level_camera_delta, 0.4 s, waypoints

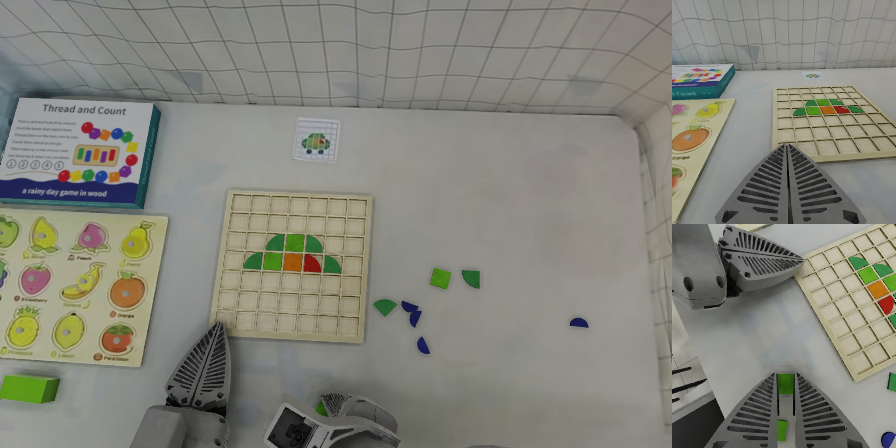R -28 650 -90, -23 97 12, 49 1 87, 20. L -176 664 12, 13 50 86, 99 0 -14, 0. Camera 683, -2 97 24, 100 2 0

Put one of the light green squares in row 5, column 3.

R459489587501474500497 L500500500500500501500
